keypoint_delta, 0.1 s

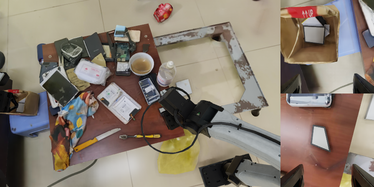R 133 686 151, -10 95 28, 89 -4 46, 56. L -472 623 168, -3 99 10, 100 3 -3, 61. Camera 768, 1 95 32, 100 -1 0

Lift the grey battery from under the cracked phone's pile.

R499493495493497499483502500 L500500500496500500505500499
